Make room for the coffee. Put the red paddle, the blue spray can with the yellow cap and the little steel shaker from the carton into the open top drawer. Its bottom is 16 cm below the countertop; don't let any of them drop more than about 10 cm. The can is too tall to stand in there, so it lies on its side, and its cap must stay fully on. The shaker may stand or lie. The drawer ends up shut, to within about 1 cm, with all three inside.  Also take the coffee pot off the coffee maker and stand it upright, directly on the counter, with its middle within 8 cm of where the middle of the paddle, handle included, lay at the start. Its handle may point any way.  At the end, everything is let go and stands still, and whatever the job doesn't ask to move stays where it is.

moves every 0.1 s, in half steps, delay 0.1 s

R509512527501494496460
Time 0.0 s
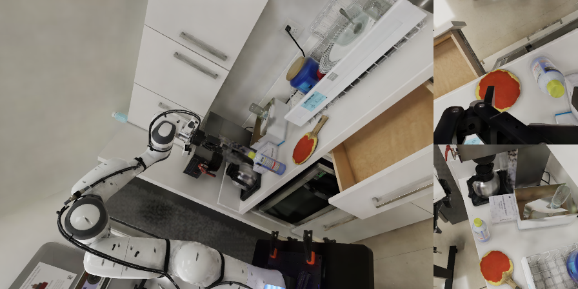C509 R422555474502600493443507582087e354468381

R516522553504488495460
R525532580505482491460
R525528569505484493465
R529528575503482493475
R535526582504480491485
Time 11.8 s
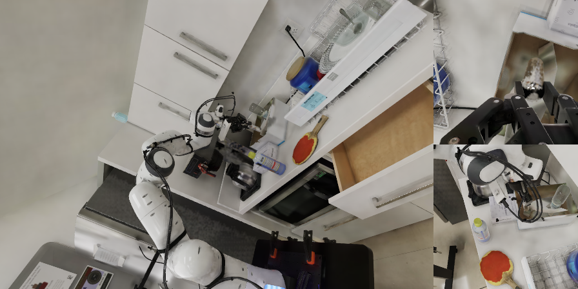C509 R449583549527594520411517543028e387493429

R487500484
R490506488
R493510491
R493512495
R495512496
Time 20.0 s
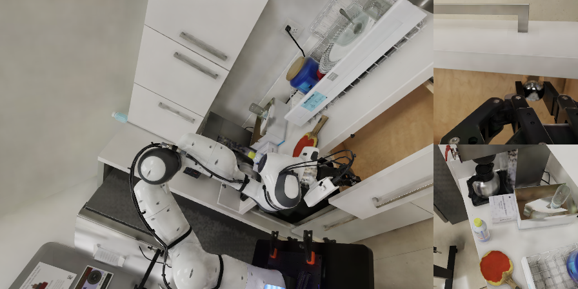C509 R470657413524597504414519546028e414498403

R522526504
R522524504
R522520504497500497518
R522516504497500497518
R522514504497500497518
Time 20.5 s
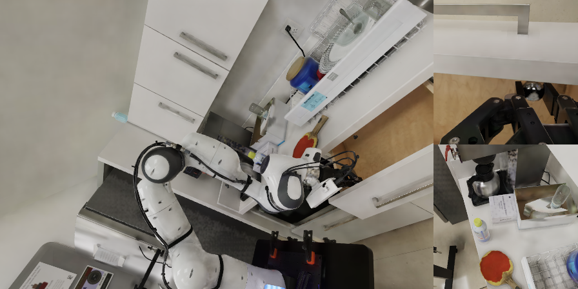C509 R470659413524597505413520546034e415500404

R521514506497500497512
R519514505
R519514505
R518516505
R518516503
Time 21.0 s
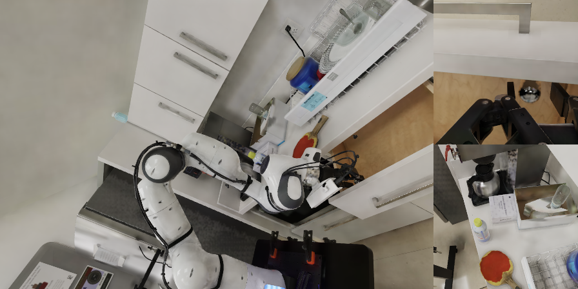C509 R470659413525597505413520546046e415500404

R518516503
R518516503
R519514505
R519514505
R517514506
R513512505
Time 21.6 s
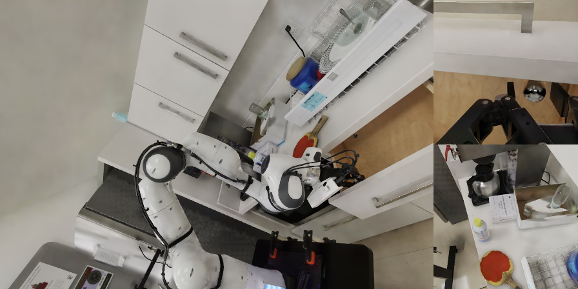C509 R471659413525597504413521545046e416501405

R512512502
R512510502
R512510502
R512510502
R511510504
R511510504
R511508504
R509508504
R510506502
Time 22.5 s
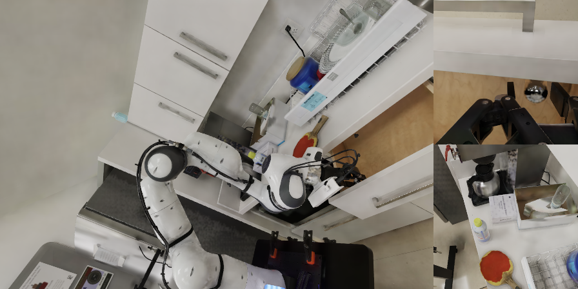C509 R471660413525597504413521545046e416502406

R508506501
R507506503
R507506503
R507506503
R507506503
R506506502
R506506502
R504504501
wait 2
